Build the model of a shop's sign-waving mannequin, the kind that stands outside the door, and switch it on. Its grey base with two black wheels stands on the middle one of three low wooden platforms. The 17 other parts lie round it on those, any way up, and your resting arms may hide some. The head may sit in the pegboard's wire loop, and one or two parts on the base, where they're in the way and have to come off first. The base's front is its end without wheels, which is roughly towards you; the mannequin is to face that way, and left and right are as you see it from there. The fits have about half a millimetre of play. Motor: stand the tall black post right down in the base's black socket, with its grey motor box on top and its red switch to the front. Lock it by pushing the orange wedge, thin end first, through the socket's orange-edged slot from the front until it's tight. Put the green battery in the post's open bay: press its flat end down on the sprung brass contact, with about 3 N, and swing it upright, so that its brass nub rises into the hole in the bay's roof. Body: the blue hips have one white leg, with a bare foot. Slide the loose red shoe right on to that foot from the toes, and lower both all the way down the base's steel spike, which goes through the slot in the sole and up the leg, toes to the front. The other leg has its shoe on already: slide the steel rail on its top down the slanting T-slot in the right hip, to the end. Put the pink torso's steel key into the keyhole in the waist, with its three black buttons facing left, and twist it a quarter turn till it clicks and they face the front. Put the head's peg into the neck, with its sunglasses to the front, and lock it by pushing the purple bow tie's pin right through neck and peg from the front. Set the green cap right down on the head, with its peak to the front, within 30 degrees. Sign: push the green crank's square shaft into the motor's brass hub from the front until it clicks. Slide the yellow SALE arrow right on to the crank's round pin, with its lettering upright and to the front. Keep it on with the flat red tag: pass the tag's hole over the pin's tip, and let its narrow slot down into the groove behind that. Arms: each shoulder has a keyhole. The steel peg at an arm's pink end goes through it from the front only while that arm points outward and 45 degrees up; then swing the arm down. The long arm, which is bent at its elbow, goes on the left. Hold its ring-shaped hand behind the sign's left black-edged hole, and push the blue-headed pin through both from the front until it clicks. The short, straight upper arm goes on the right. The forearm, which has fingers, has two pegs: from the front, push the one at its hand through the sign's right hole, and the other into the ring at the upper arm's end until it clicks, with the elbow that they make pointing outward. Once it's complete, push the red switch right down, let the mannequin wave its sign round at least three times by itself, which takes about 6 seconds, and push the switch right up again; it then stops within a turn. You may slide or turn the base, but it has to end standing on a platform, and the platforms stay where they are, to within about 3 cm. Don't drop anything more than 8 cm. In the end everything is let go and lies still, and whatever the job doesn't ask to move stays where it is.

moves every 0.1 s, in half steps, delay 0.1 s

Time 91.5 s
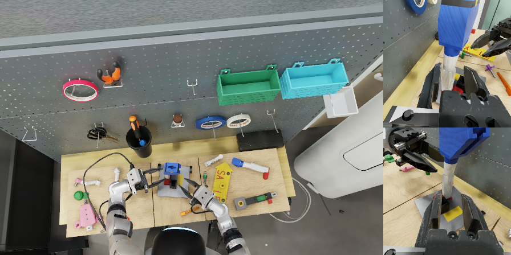C569 R490778301422519559560500580028e538751235 L474777309592516537535511407034e440746258

L501494502
L502494504
L499496503
L499498503
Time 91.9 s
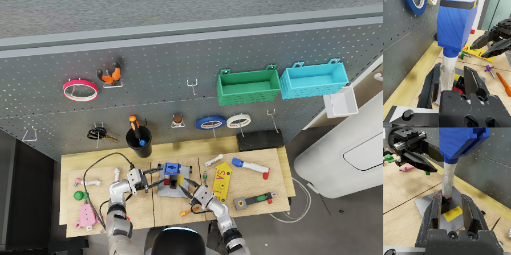C569 R490778301422519559560500580028e539751235 L475777309592516537535512407034e440747258

R527508509497504481500 L499496503
R556516516496510462500 L499498503
R586524523495514437500 L499496503
R598526528492518428500 L499498503
R610530531491520421500 L499496503
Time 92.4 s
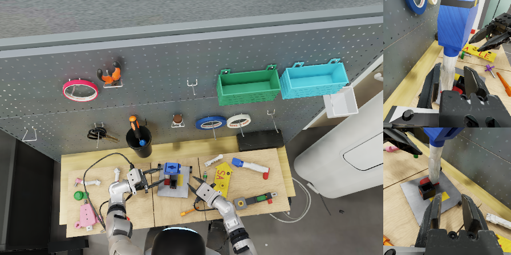C569 R502781305435542563563483576028e545749235 L474777309592516537535511407034e440747258

R613530532490522420500 L499496503
R619528533492522419500 L500494504
R623528533494524418500 L502494504
R627528531493524416500 L502494504
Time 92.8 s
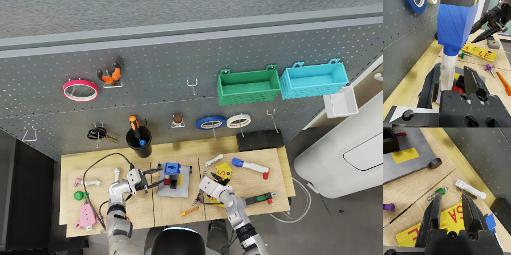C569 R520786310469569565557458571028e550746240 L474777309592516537535511407034e440746258

R628528530493524416500 L502494504
R633530530492524414500 L500496504
R636530529492524414500 L499496503
R617522523494520427500 L499496503
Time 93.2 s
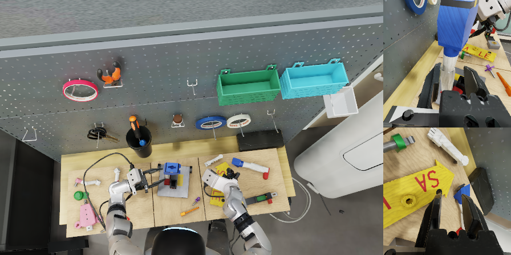C569 R538791316512577563539438568028e549743248 L474777309592516537535511407034e440746258

R596516516494516440500 L502494504
R561506509498510465500 L501496502
R536500504500506482500 L501496502
R518494504503504492500
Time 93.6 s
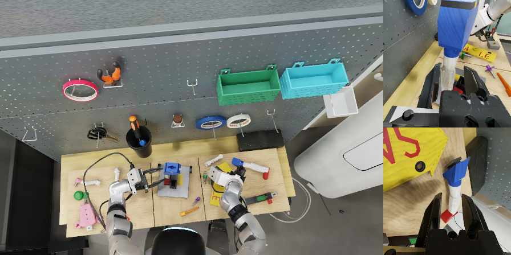C569 R548794317533574559528433569028e546742253 L475777309592516537535512407034e440746258

R514492506503502494500
R514492506502502495500
R511490508
R514490506
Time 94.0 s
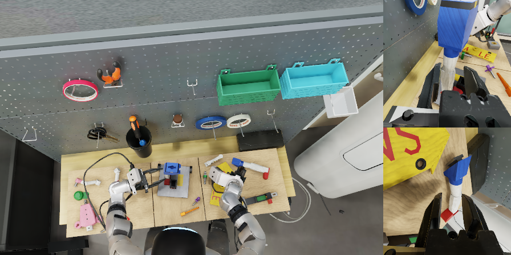C569 R548794317534573559527432569028e546742253 L474777309592515537535512407034e440746258

R514490506
R513490507
R511490508
R511490508
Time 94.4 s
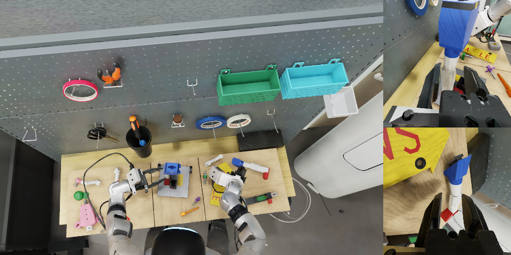C569 R549794317534573559527432569028e546742254 L474776309592515537536512407034e440747258

R510492506
R509494504
R509494504
R508496503
R506496503
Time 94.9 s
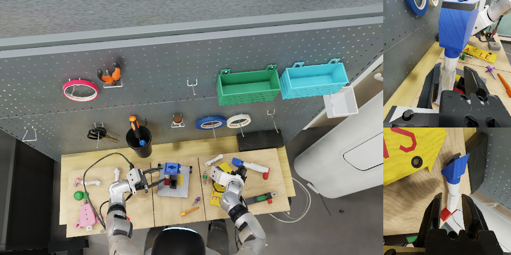C569 R549794318535573559526432568028e546742254 L474776309592515537536512407034e440747258

R506496503
R506496503
R504494503
R505494502
R504494503
R505496502
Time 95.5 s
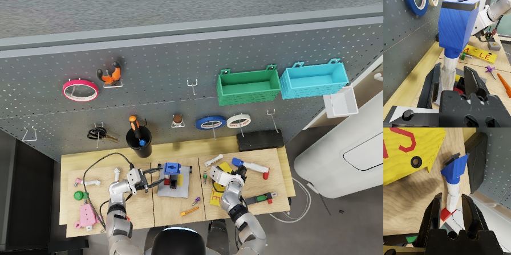C569 R549793318534573559526432568028e546742254 L474776309592515537536512407034e440747258

R505498502
R504498503
R504498503
R504498503
R502498504
R504496503
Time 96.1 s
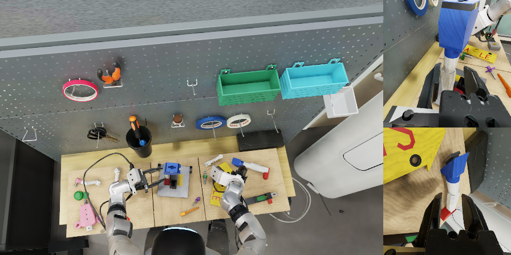C569 R550794318535573559526432568028e546742254 L474776309592515537536512407034e440747258

R501496502
R501496502
hold
hold
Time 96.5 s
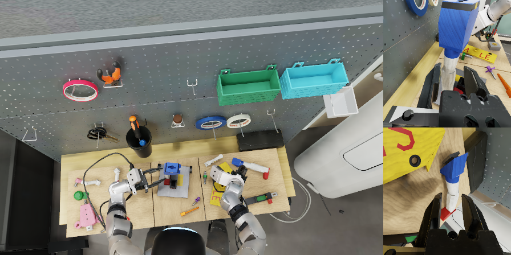C569 R549793318535573559526432568028e546742254 L474776309592515537536512407034e440747258

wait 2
R512516519
R519536533503502501500
R522544534
R523544522
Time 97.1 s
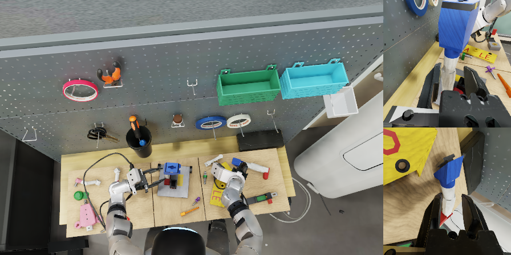C569 R551797323536571561526430567028e542741258 L474776309592515537536512407034e440747258

R516528510
R508518498
R506506495
hold
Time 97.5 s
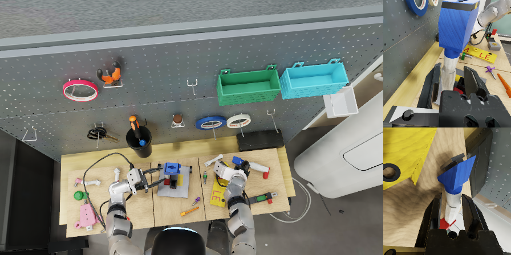C569 R554800324536571560526430567028e537739262 L474776309592515537536512407034e440747258

R499502498498502501472
R498504496498502501472
R500506496498502501477
R498504496498502501477
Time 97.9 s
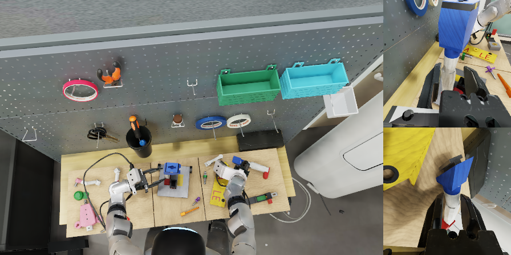C569 R554799325536571561526430566024e537739262 L474776309592515537536512407034e440747258

R500506496496502502477
R500492496
R498478496
R495452498
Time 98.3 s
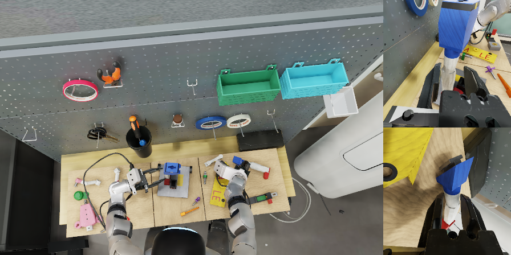C569 R555798324537572559528431567024e540739261 L474776309592515537536512407034e440747258

R490434503
R491448505
R488476504
R491496500
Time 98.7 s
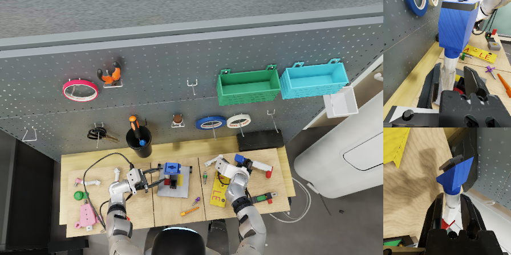C569 R553790324535573559528432567024e546739258 L474776309592515537536512407034e440747258

hold
hold
hold
hold
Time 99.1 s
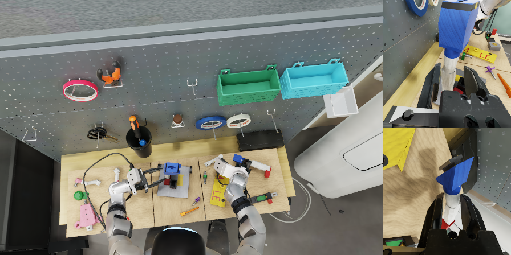C569 R553790324535573559527432568024e547739257 L474776309592515537536512407034e440747257

Le500500500
Le500500500
Le500500500
Le500500500
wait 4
R478492493503498519490 L496500497501498497500
R459486485506494537490 L495500494501496497500
R425468476507490562490 L490498489502492495500
R398454472507486575490 L487496489502490495500
R382438471509484583490 L486490491503490492500
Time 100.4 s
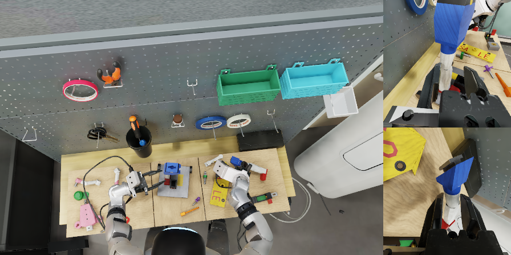C569 R546786320514577562542439567024e552740252 L474777307591513540539511408034e439748254

R380434472510484585490 L486488491503488492500
R381424474510484585490 L487488489503488489500
R383414475512484584490 L487490484503488489500
R376424474516484584490 L494494485503484489500
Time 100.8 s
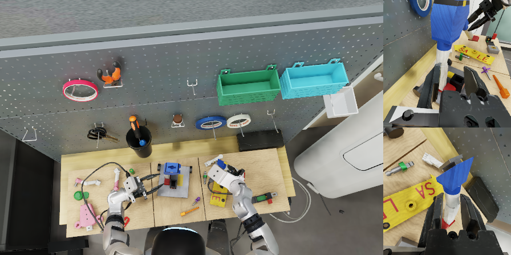C569 R527776315473571565560460569024e554742243 L472777304589508545545509411034e438750247

R367440474519484585490 L500500482503482489500
R365458478521492584490 L510508481505476488500
R368466480520500582490 L515516481505472488500
R397474484515504569490 L533526467504464487500
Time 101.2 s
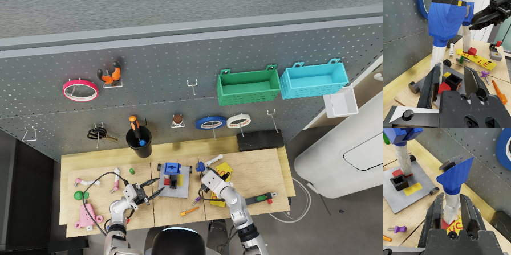C569 R505769311442542570571484569024e548748237 L473778300582500558558505419034e441753240

R425476485512506554490 L545534456505458484500
R459482490508504532490e463512481 L549526450505460484500
R476488492503500519490 L540516452504464487500
R491492496499500507490 L523508466501480493500
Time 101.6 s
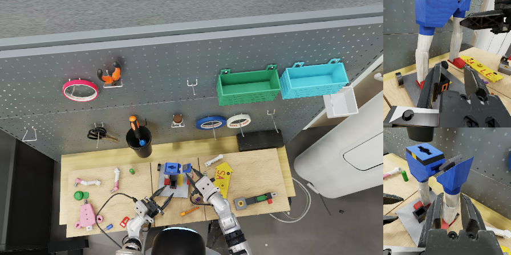C569 R496766310437525574575496566024e540751233 L480782294564490576577500436034e450756234

R495496494 L512504480501492497500
R494496492 L504504491
R492494493501498506490 L504506491
R492496493501498506490 L507506492
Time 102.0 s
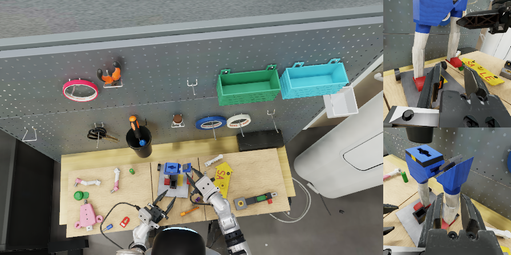C569 R496766310437526574575496566024e539751233 L481782292560489579580499439034e453756232

R492496493501498506490 L507506492
R492496493 L507506492
R492496493 L505504493
R492498493 L506504495
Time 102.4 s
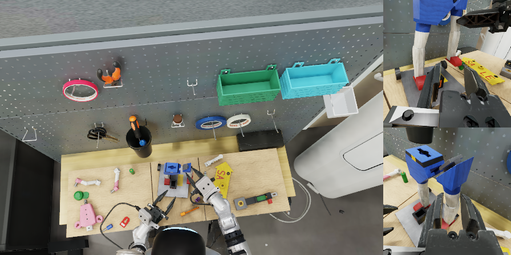C569 R497766310437525574575496566024e539751233 L481782292560489579580499440034e453756232

R492496493 L506504495
R492496493 L508504494
R492496493 L507504492
R492496493 L506504495
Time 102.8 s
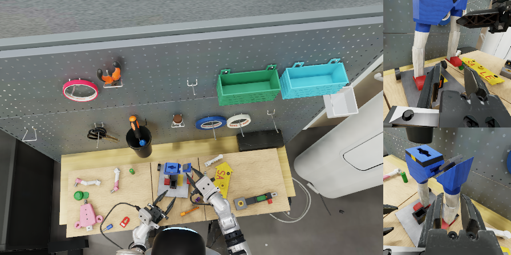C569 R497766310437525574575496566024e539751233 L481782292560489579580500440034e453756232

R492496493 L507504492
R492496493 L507506492
R492496493 L507506492
R493496495 L507506492
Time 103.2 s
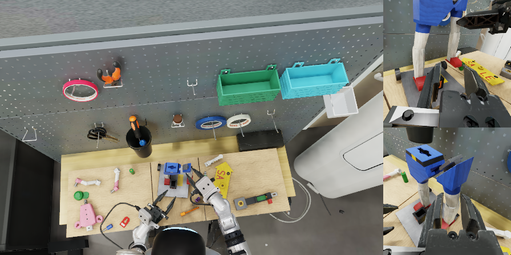C569 R496767309437525574575496566024e539751233 L481782292560489579580499440034e453756232

R494496497 L506504495
R495496498 L506504495
R496498497 L506504495
R496498497 L508504494
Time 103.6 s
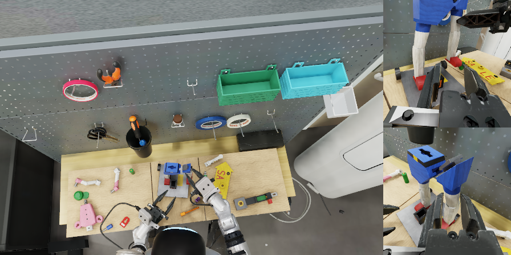C569 R496766309437524574575497566024e539751232 L481782292560489579580499439034e453756232

R496498497 L507504492
R496498497 L506504495
R496498497 L506504495
R496498497 L505504493
R496498497 L507504492
R496498497 L507504492
R497498499 L507504492
R497498499 L507504492
L505504493
L507504492
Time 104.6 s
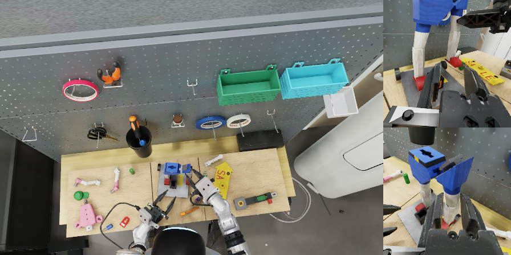C569 R496766309437524573575497566024e539751232 L481782292560489579580500440034e453756232

L507506492
L507506492
R494502501 L507506492
R491508500 L505506493
R488512499 L505504493
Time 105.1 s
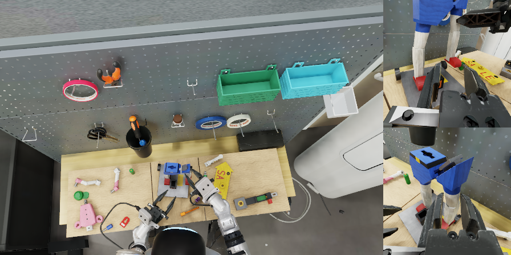C569 R495766309436524573575498566024e539751232 L481782292560489579580499440034e453756232

R492512502 L505504493
R495508503 L508504494
R499506503 L507504492
L507506492
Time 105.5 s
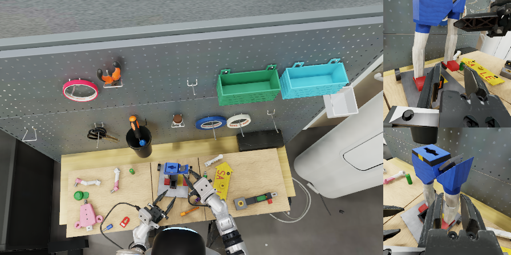C569 R494768308436524573575499566024e538752232 L481782292560489579580500440034e453756232

L507506492
L507506492
L505504493
L506504495
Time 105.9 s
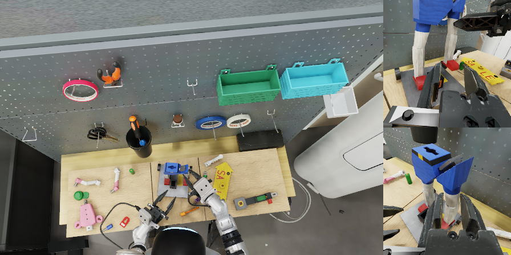C569 R494768309436524573575499566024e538752232 L481782292560489579580499440034e453756232

L508504494
L508504494
L505504493
L507504492
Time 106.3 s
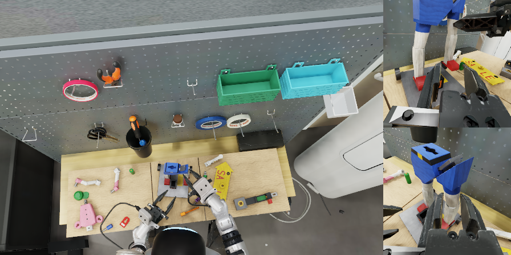C569 R494768309436524573575498566024e538752233 L481782292560489579580499440034e453756232

L507506492
L507506492
R496502502 L507506492
R495506503 L507504492
R494508501 L507504492
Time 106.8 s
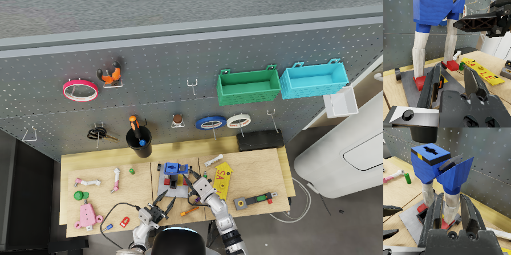C569 R493768309436524573575498566024e538752233 L481782292560489579580499440034e453756232

R493510499 L507504492
R495506498 L507506492
R497504499 L507506492
L507506492
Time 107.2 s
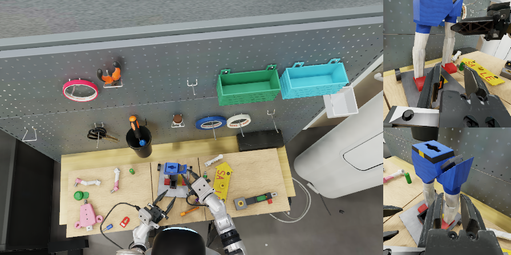C569 R492769309436524573575498566024e537752233 L481782292560489579580499440034e453756232

L507506492
L507506492
L508506494
L508504494
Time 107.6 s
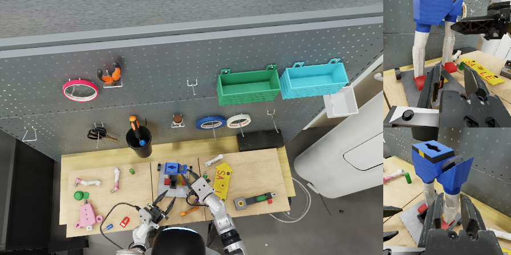C569 R492769309436524573575498566024e537752233 L481782292560489579580499440034e453756232

L506504495
L505504493
L507504492
L508504494
L508504494
L505504493
R494508501 L505504493
R485516501 L505504493
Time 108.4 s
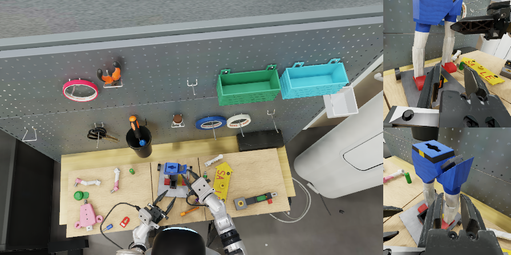C569 R492770309436524573575498566024e537752233 L481782292560489579580499440034e453756232

R488514502 L508504494
R488514499 L508504494
R489512501 L507504492
R487514500 L505504493
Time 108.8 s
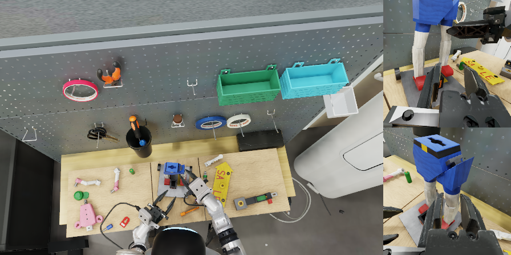C569 R490772309436524573575498566024e535752234 L481782292560489579580499439034e453756232

R491510500 L505504493
R491510500 L505504493
R491510500502498499490 L508504494
R489512501 L508504494
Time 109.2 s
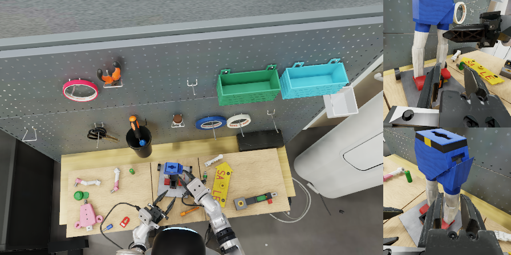C569 R488774309436524573575498566024e534752235 L481782292560489579580499439034e453756232

R491510500 L505504493
R493508499 L505504493
R497504499 L505504493
L504504495
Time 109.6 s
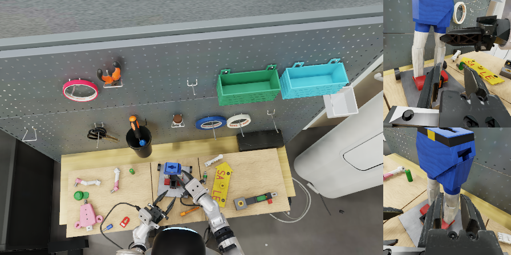C569 R487775310436523573575497567024e533752236 L481782292560489579580499439034e453756232

L505504493
L503504494
L504504495
L504504495
L504504495
L504502495
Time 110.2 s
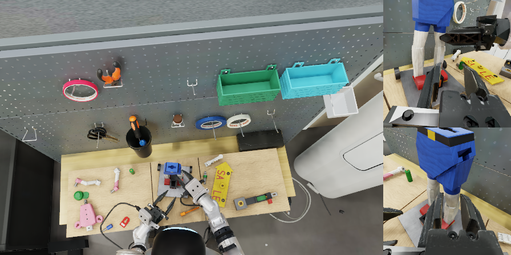C569 R487775310436523573575497567024e533752236 L481782292560489579579499439034e453756232

L504502495
L504502495
L504502495
L504502495
R500502500500500500514 L504502495
R500500500500500500513 L504502495
R507498492500500500511 L504502495
R513492486 L504502495
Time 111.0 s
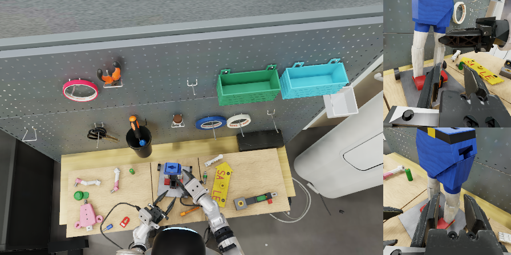C569 R487776309436524573574497567035e533752235 L481782292560489579579499439034e453756232

R513490486 L503502496
R511490487 L503502496
R510492488 L501502497
R511494487 L501502497
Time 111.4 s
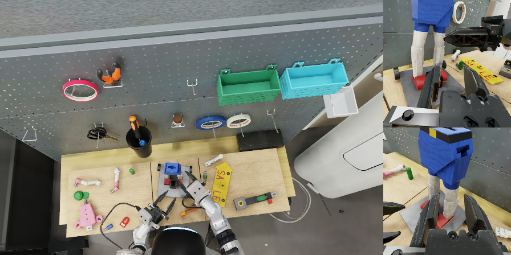C569 R490775307436524573575496567035e535752233 L482782292560489579579499439034e453756232

R511492486 L501502497
R512492485
R511492487 L503502496
R507494492
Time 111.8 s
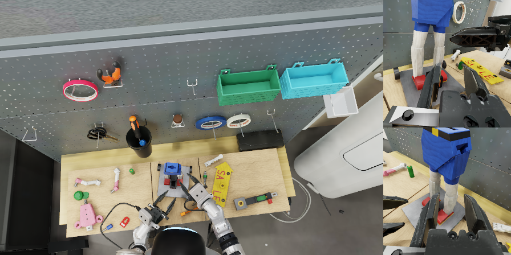C569 R491774305436524573574496567035e536752231 L482782292560489579579499439034e453756232

R504494495
R504496498
R504498498
R504498498
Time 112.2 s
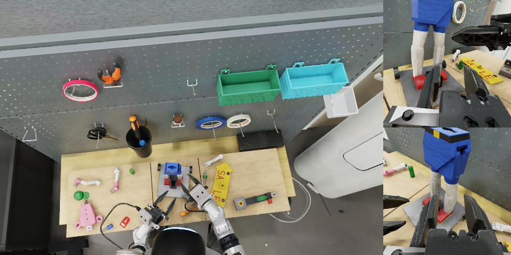C569 R491774304436524573574496567035e537752230 L482782292560489579579499439034e453756232

R504498498
R504498498
R504498498
R504498498
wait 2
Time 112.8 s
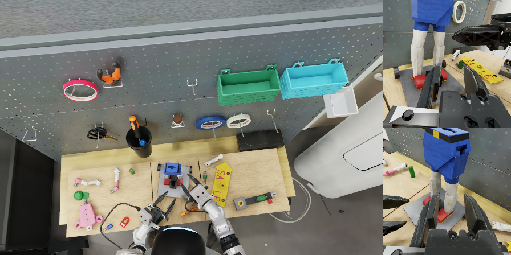C569 R492774304436523573574496567035e537752230 L482782291560490579579499439034e453756232

hold
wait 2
R524508494494490485500
R550516488491480469500
R580526481484470452500
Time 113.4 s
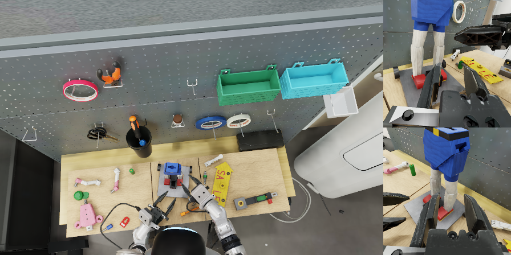C569 R496775303434531569570492571035e541750230 L482782291560490579579499439034e453756232

R593524479482464448500
R603526478480462443500
R605526477480462443500
R606526479480464440505
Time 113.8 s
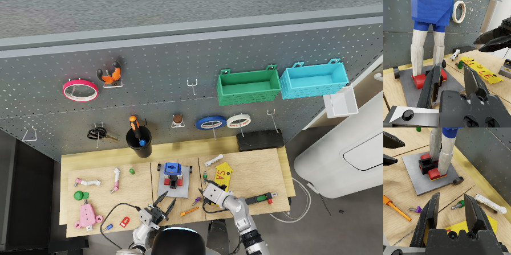C569 R513780298435560547546482587035e555744234 L482782291560490579579499439034e453756232

R611530479482462439505
R617534478481462438505
R620534479481462438500
R620532479480462436500
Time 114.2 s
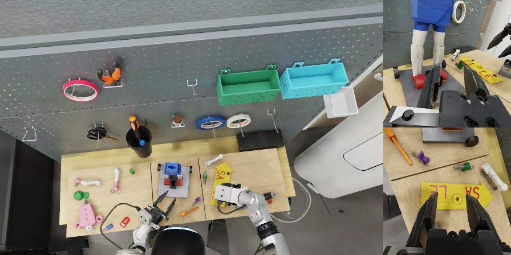C569 R530785294452584524516482597041e563735239 L482782291560490579579499439034e453756232

R622530480482462435500
R626530478482462435500
R629530479482462435500
R611522483485470445500
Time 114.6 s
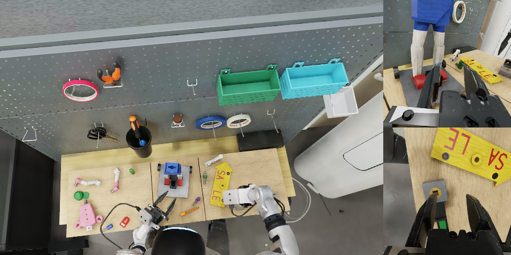C569 R548790289481598505486493599042e566730244 L482782291560490579579499439034e453756232

R593516488488476455500
R561506496494488471500
R539498505501496484500
R522494509503502492500
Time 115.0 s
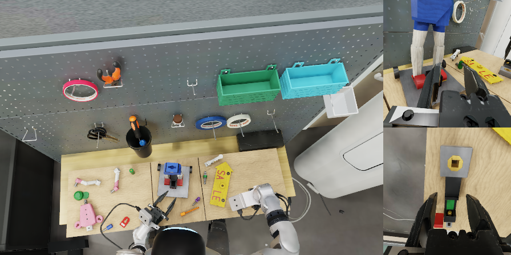C569 R557793286499600497474502597042e566728247 L482782291560490579579499439034e453756232

R520492512503504494500
R517492511504504495500
R518492513504504495500
R516492514504502495500
R518492513504502495500
